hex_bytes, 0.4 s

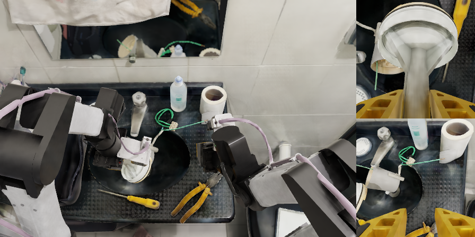R 80 796 325, -28 70 66, 96 17 23, 27. L -157 865 320, 11 99 4, -15 5 -99, 23. Camera 1027, 0 89 45, 100 0 0

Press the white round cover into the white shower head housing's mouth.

6D46239E67FA91F8CAB7E5CD8478948499235F9FFF
